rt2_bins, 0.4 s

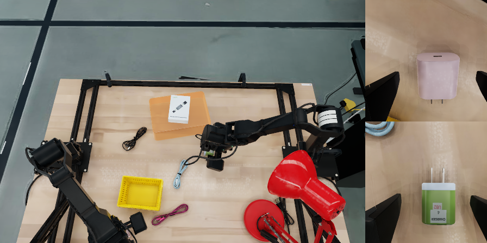R 38 -92 32, 6 35 -93, 98 -18 0, 68. L -276 230 35, -1 0 -100, -43 90 0, 78. Camera -306 21 1031, 43 0 -90, 2 -100 1

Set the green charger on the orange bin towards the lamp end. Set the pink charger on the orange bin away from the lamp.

0 129 129 122 128 128 127 168 128 129 120 127 127 128 134
